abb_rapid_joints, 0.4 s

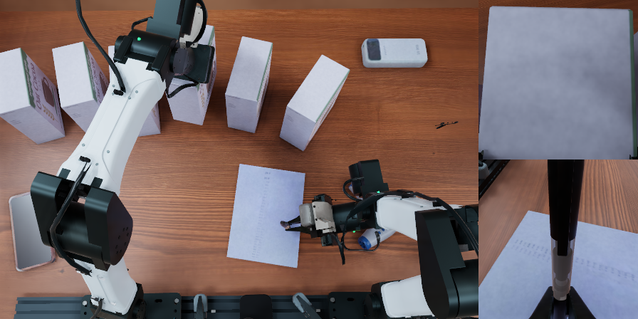R joints 7 94 24 -17 -64 -90, 167 -79 49, -7 90 -44, 99 11 5, 10. L joints -17 111 103 -52 -3 -2, 470 124 207, 49 -9 -86, -22 -97 -2, 62. Camera 33 26 911, 31 0 -95, -1 -100 -1
T_ROB_R: MoveAbsJ [6.6,93.9,23.6,-16.8,-64.3,-89.9], vmax, fine, tool0;
T_ROB_R: g_MoveTo 10.0;
T_ROB_L: MoveAbsJ [-17.0,110.9,102.8,-51.8,-2.9,-1.9], vmax, fine, tool0;
T_ROB_L: g_MoveTo 61.6;

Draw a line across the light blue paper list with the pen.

T_ROB_R: MoveAbsJ [4.7,81.6,23.6,-29.6,-58.5,-88.0], vmax, fine, tool0;
T_ROB_R: g_MoveTo 0.0;
T_ROB_L: MoveAbsJ [-16.1,108.6,101.0,-51.3,-0.3,-0.7], vmax, fine, tool0;
T_ROB_L: g_MoveTo 19.5;
